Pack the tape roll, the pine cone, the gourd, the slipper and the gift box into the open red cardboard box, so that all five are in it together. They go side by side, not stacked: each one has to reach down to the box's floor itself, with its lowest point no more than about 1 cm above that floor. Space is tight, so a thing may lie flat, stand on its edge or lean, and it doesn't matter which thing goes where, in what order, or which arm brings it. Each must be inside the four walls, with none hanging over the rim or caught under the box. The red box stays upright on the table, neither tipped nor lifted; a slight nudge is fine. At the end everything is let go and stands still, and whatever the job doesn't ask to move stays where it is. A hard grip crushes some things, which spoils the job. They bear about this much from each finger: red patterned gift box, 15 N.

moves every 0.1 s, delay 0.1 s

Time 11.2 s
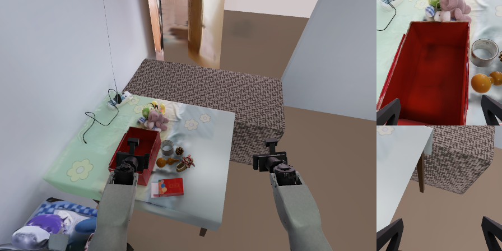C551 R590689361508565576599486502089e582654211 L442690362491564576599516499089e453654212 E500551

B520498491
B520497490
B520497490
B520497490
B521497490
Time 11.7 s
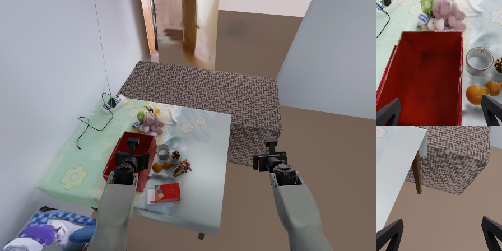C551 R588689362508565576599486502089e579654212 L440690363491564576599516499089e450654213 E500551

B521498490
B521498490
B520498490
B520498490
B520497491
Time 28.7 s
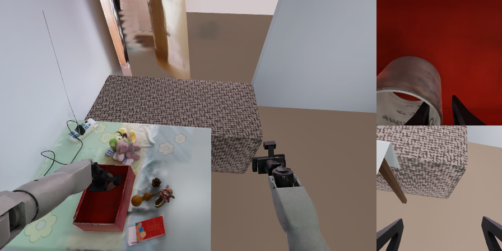C551 R590691358508565576599486502089e582651209 L395739339498600500504500400025e393607261 E500551

L496476503
L497460501
L494446502502498500500
L509449491502497497500
L523460479501496494500
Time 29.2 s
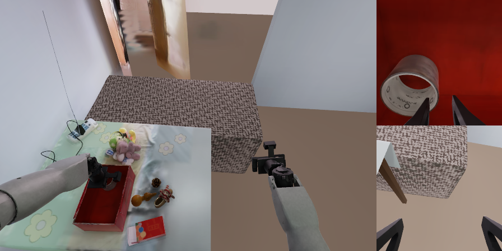C551 R590691358508565576599486502089e582651209 L399724338499600500504500400025e385600257 E500551

L530473473500497494500
L528482473499498495500
L525482477499498495500e488492480
L514487487500498497500e493496486
L511490485500498497500
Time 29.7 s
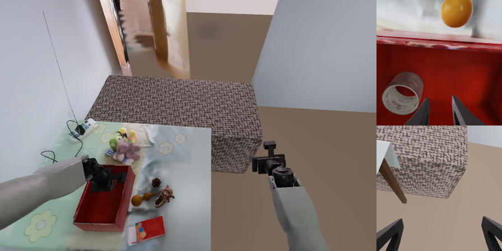C551 R590691358508565576599486502089e582651209 L414712329509600501508500400025e376592247 E500551

L517491479500497497500
L526487475500497495500
L516491483499498497500
L515494486500498497500
L520495484501497497500
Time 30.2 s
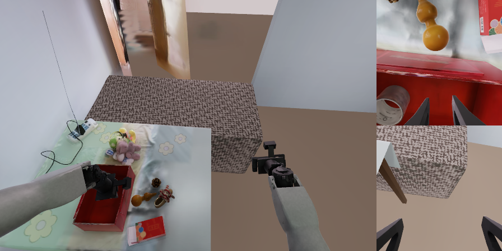C551 R590691358508565576599486502089e582651209 L423708320515599502512500401025e373591242 E500551

L528494477500498495500
L517497482499499497500
L515503483499498497540
L518508482501497496540
L526510477500497495540
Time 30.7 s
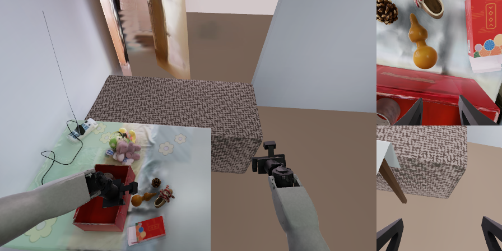C551 R590691358508565576599486502089e582651209 L434707314521598505516502401049e372591239 E500551

L518507481499499497531
L516511484499498497519
L522514485501497496507
L527518480500498495500e508517490
L518512484499499496500e506512492
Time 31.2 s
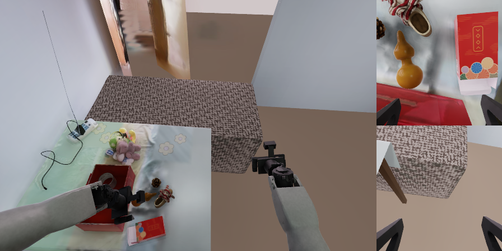C551 R590691358508565576599486502089e582651209 L443713306527596507520502402089e373595236 E500551

L518516481499499496500
L520518485501498496500
L521520484500497496500
L518514485499499496500
L515511488500499497500
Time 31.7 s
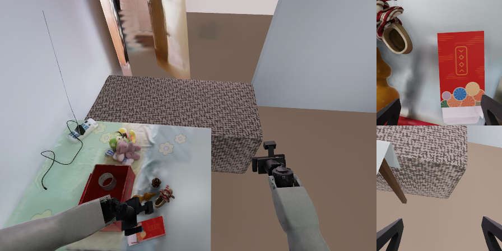C551 R590691358508565576599486502089e582651209 L453722298533594508522501403089e377602233 E500551

L511510492501498497500
L509510492
L509509491
R500498501 L509506494500499498500
L507504496
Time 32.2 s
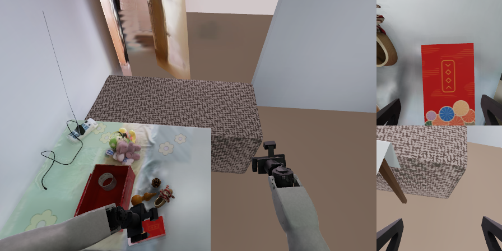C551 R590691358508565576599486502089e582651209 L459727295537593510524501403089e379606232 E500551

L505504495
L504504496500499499500
R500498500 L505504497
L505504495
L503502497
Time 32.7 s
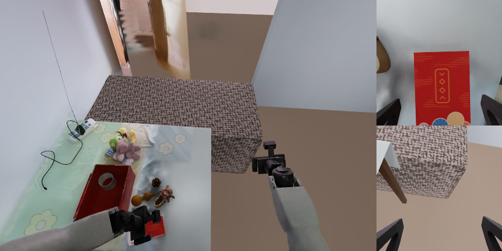C551 R590691358508565576599486502089e582651209 L461729293538592511525501403089e380608231 E500551

hold
hold
hold
R500498500
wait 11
L500498500
L500498500
hold
hold
hold
hold
L500498500
hold
hold
L500509500
L499519500500500499500
L500525498
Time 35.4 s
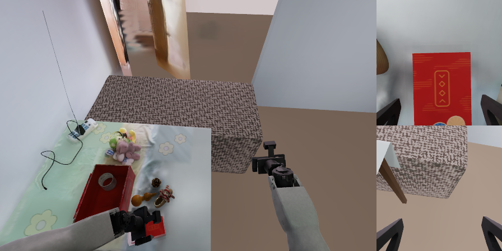C551 R590691358508565576599486502089e582651209 L461732293539591511526501403089e381609231 E500551

L502525496
L503514498499500500495
L502503500500500500495
L502498501501500500495
L499498501500500500495
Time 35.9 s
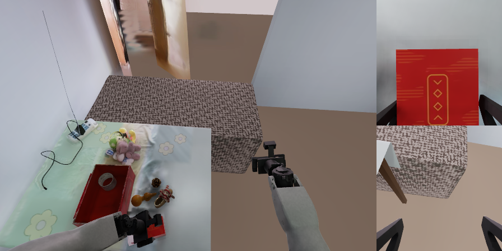C551 R590691358508565576599486502089e582651209 L462741292540591510526500404084e385614232 E500551

L499498501500501500495
L500498500500501500495
L500497501500500500495
L499498500500500500495
L499498500500500500495
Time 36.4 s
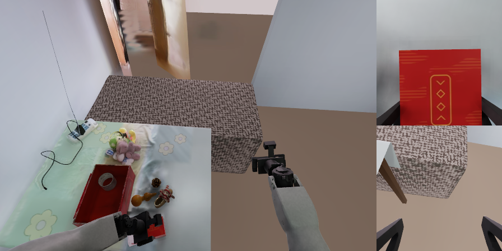C551 R590691358508565576599486502089e582651209 L462740292540591510526500403075e385614232 E500551

L499498500500500500495
L499498500500500500495
hold
hold
hold
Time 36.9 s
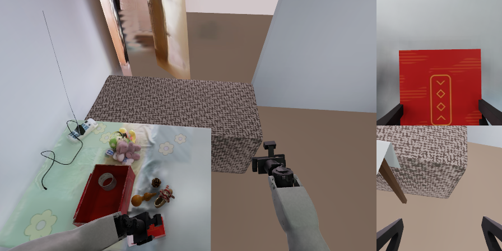C551 R590691358508565576599486502089e582651209 L462740292540591510526500403070e385613232 E500551

hold
L498482500
L496466500499501500500
L495451500497503499500
L495444506496504499500
L496440509496504499500
L499440508495504499500e483472498
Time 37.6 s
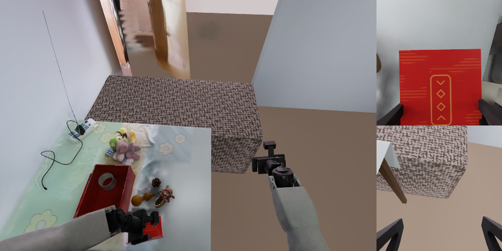C551 R590691358508565576599486502089e582651209 L461722290541591502520493402070e377604231 E500551

L491444507494505499500e484472498
L481449507494505499500
L469469508494505500500
L463483515496503500500
L464490516496502500500
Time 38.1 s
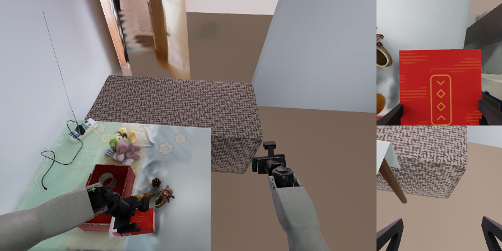C551 R590691358508565576599486502089e582651209 L453700293543589487511481402070e370591232 E500551

L466494514496503500500
L467497515497503500500
L467499515498502501500
L465500514497502501500
L465501514496503500500
